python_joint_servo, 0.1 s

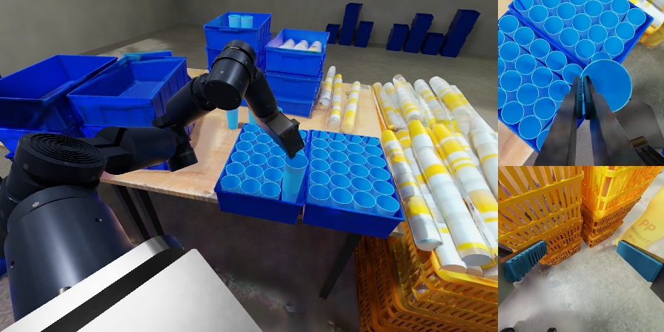R joints 113 -91 73 76 -10 -52 -158, 645 -406 -56, 75 1 -67, -1 -100 -2, 92. L joints -142 -59 132 -125 -49 109 -46, 554 363 242, 46 -15 -88, -29 -96 1, 3. Torso joints 529. Base. Head 48 41. Camera 123 60 645, 51 56 -66, 74 -67 0
right.servo_j([1.966, -1.584, 1.273, 1.334, -0.167, -0.913, -2.758])
right.gripper.move(0.092)
left.servo_j([-2.480, -1.036, 2.298, -2.178, -0.851, 1.904, -0.797])
left.gripper.move(0.003)
torso.move(0.529)
base.move(0.000, 0.000, 0.000)
head.move(0.837, 0.715)

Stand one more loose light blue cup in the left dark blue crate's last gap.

left.servo_j([-2.475, -1.035, 2.291, -2.173, -0.856, 1.897, -0.796])
left.gripper.move(0.000)
base.move(0.000, 0.000, 0.001)
head.move(0.834, 0.715)
